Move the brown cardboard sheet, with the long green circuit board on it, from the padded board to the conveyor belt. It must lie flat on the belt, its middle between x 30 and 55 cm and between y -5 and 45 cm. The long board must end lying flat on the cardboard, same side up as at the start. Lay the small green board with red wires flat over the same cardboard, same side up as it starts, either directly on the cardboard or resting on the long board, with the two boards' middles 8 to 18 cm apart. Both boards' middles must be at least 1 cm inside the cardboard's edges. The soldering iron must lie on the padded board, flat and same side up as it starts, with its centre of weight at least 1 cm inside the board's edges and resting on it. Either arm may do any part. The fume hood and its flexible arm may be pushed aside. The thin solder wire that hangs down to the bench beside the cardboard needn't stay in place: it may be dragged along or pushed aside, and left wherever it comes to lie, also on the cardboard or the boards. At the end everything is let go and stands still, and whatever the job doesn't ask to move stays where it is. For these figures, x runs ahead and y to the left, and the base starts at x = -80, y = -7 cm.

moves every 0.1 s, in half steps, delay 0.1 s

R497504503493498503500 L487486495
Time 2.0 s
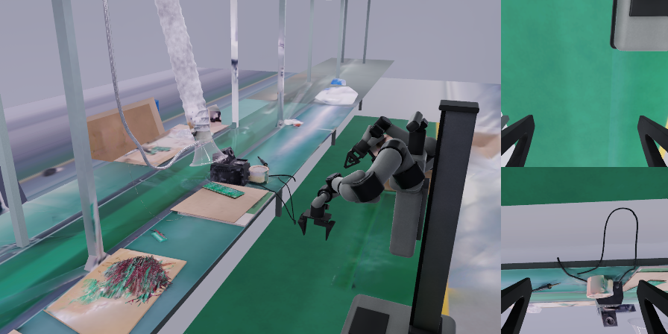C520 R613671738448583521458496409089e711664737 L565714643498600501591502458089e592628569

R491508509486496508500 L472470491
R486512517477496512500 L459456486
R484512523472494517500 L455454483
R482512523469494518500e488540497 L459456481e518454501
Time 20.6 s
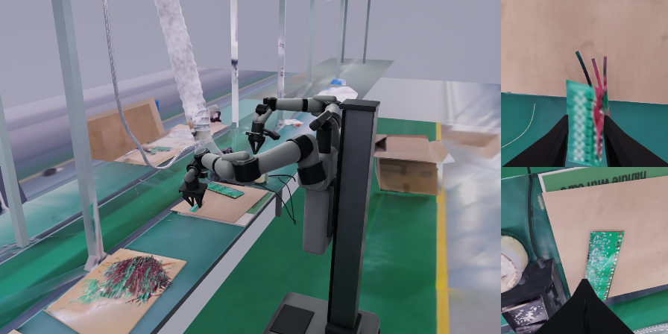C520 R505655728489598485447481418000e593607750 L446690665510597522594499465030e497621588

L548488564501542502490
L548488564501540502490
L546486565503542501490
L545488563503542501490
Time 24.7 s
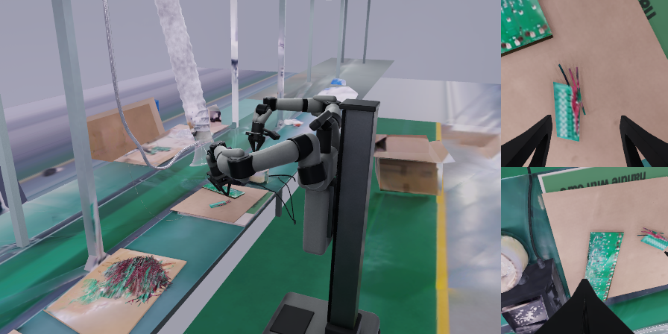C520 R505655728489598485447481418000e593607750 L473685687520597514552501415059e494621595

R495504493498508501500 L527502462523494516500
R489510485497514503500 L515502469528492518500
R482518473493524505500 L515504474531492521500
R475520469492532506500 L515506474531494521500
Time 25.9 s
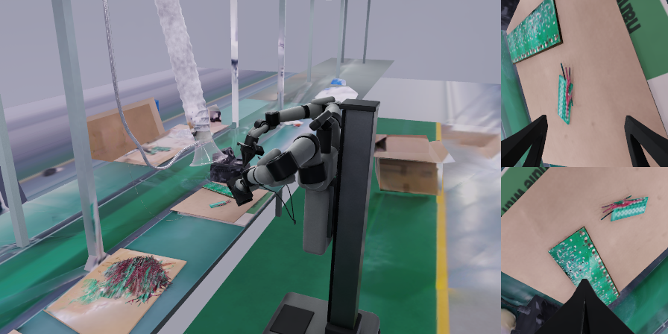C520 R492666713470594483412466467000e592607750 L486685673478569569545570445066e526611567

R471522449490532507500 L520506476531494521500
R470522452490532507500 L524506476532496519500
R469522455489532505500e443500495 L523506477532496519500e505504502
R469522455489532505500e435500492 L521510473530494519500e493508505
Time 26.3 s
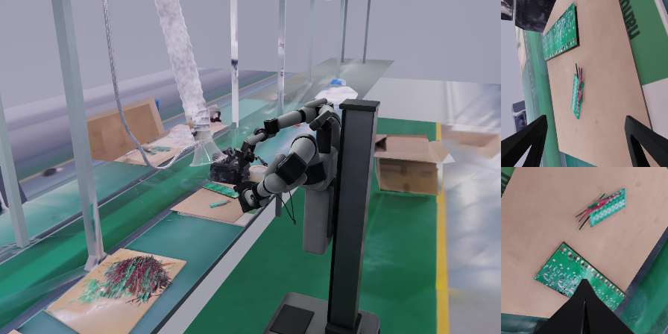C520 R486671705462591485408461493000e584610751 L491685668467547582537586465067e531612564

R463516462492532506500 L514504478528496523500
R459514466491532509500 L515498485514498516500
R473514479494518507500 L516516477507496506500e560534487
R492516488 L509518485508498503500
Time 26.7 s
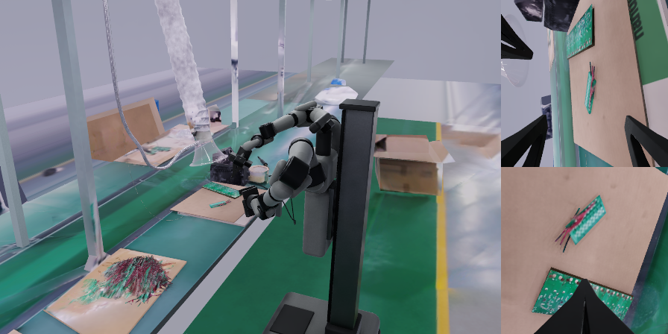C520 R479673698456589489411458517000e573613749 L493684665460532586527594478067e535616563

R499512498 L501510497515500509500
R480514494497516503500e484538483 L505508496511498506500
R481516497496518502500e486536482 L504512494511498506500
R474518481495520504500 L503514492512498508500
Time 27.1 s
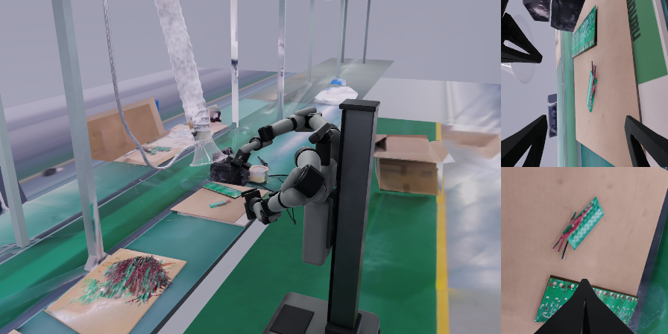C520 R477675698455589490412458524000e570620747 L494684663458525587524596484067e545622562

R463520477492528508500 L505512498509500505500
R452532475489532509500 L498510496
R445538474485526506500 L496508495
R432530480486522508500 L502506499
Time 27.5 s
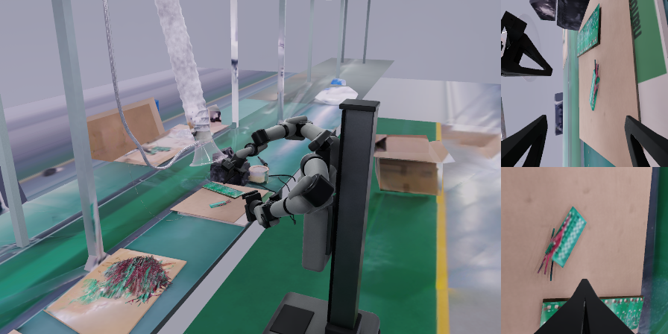C520 R470679695449586495422456543000e559630745 L494685663457521588521597488067e551628561

R435528483487520506500 L501508497
R438526488487518506500e445544480 L500508496
R432522495486518508500e455536478 L501506497
R428520501487520510500
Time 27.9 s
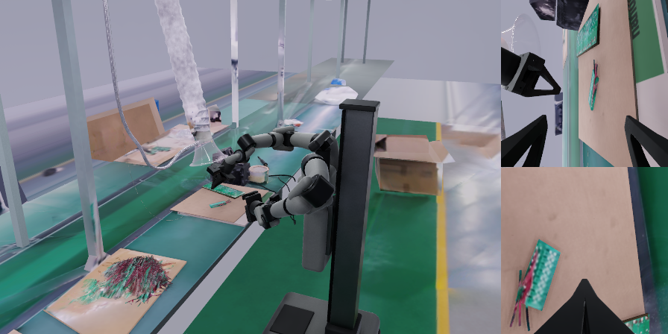C520 R456683694444583497432456558000e546642742 L495686663457521588521597488067e551629561

R430524500486520508500
R429520503488518508500
R430520505488518508500e463532471
R452508501492510508500
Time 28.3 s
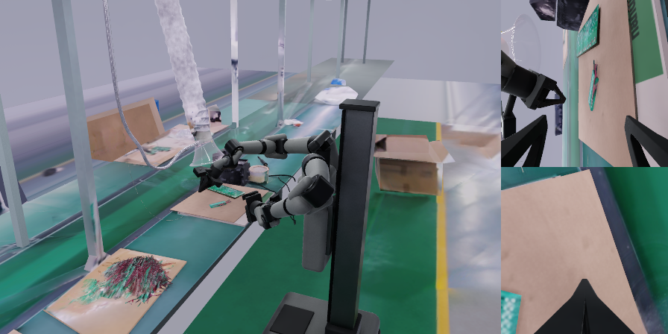C520 R442688696439579499443458571000e538649738 L495686663457520588522597488067e551629561

R461506500494510507500
R455506502492512508500
R453508503492512506500
R463508505493510505500
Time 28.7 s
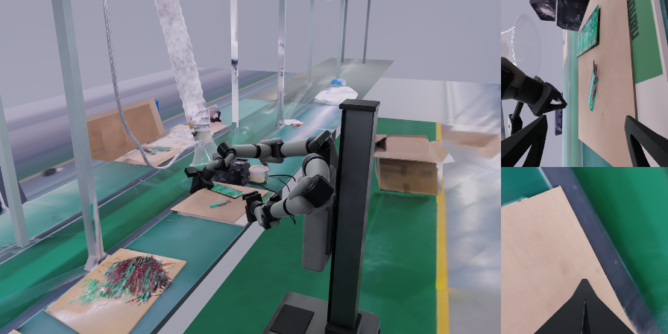C520 R434690697436577500451460577000e533653734 L495686663457520588522597488067e551629561

R469502503496508506500
R478500501498504505500
R481500502497504503500
R480500504497504503500
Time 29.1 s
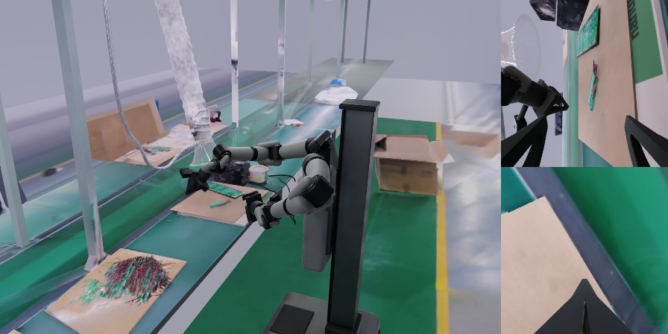C520 R429691697435576501455461580000e531655732 L495686663457520588522597488067e551629561

R481500502498504505500
R485500500
R485500500497504503500
R484500503497506503500e491520491
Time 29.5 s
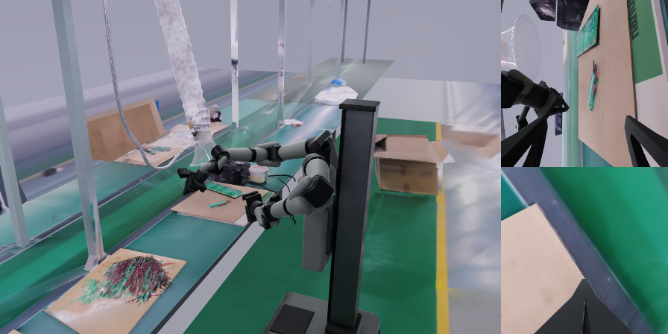C520 R426692698434575501457461582000e530656730 L495686663457520588522597488067e551629561

R484500503e491522491
R492504501
R498504501
hold
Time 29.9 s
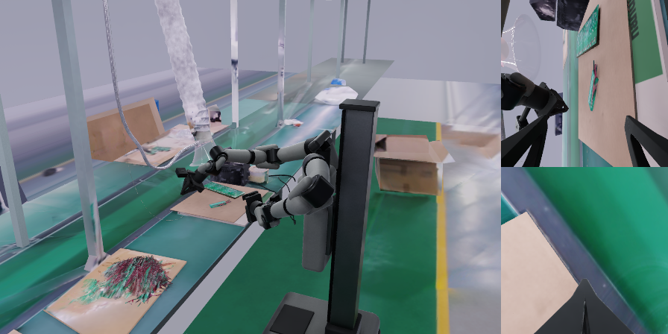C520 R424692698433574502460461583000e528658729 L495686663457520588522597488067e551629561

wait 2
R498512496
R501526493
R504536489
R503534492
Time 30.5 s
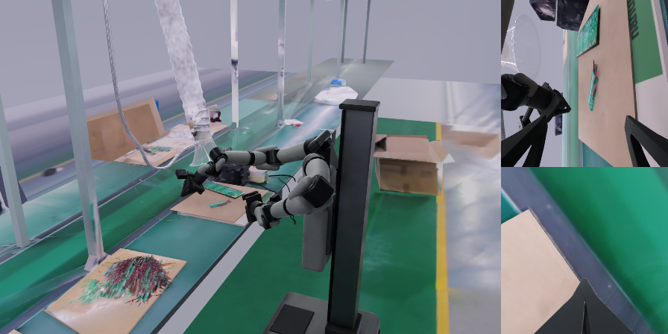C520 R424695698433575502460462584000e528660729 L495686663457520588522597488067e551629561

R502524490
R501514493e499528498
R500510496e499530498
R502514495
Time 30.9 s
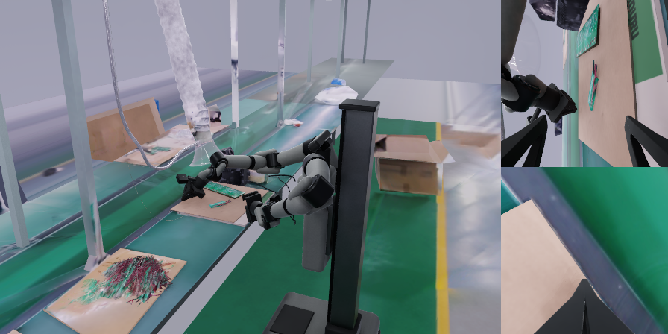C520 R425699697433574503460461583000e528664729 L495686663457520588522597488067e551629561

R502512495
R502510495
R502514495
R504516494
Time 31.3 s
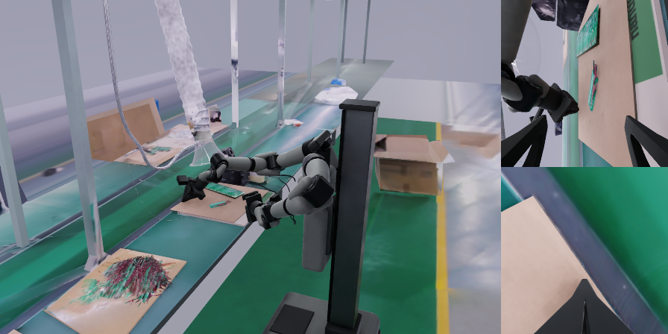C520 R425700697433574502461461583000e529667729 L495686663457520588522597488067e551629561

R505520496e502528499
R506524495e501532497
R508528494 L490506517
R508530494 L483508530
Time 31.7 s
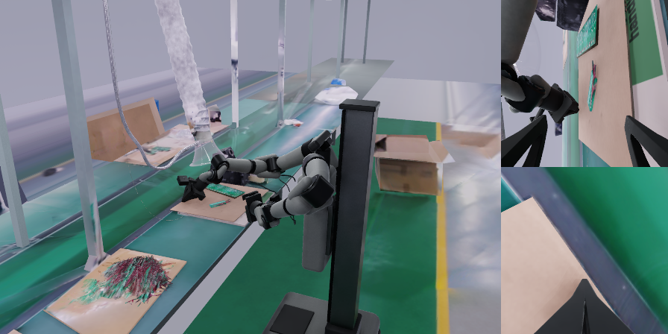C520 R425700697431572503462460583000e529670729 L494686663457521588522597488067e550629561

R508530494e499528498 L488506527e463516506
R511534495 L495510524502500499491
R511538495498498495500 L494506525502500499491
R513540494497498493500 L495506524503502501494
